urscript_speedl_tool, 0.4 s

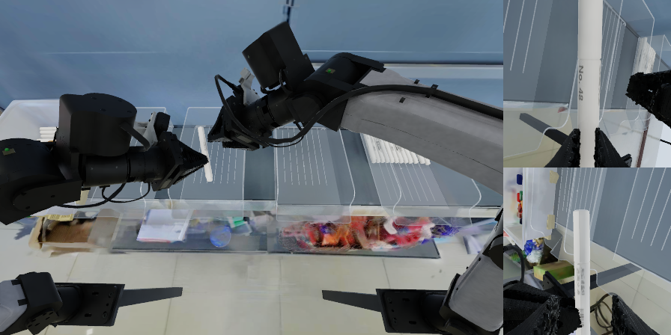R -71 344 259, -76 64 7, 65 75 14, 37. L -108 364 220, 65 63 43, 63 -76 16, 12. Camera 560, -1 87 49, 100 1 0

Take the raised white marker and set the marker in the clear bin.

speedl(in_tool([-0.003, 0.000, 0.078, 0.01, -0.01, -0.03]), a=5) # right
rq_move(159) # right
speedl(in_tool([0.000, -0.004, 0.000, 0.02, 0.00, -0.01]), a=5) # left
rq_move(243) # left
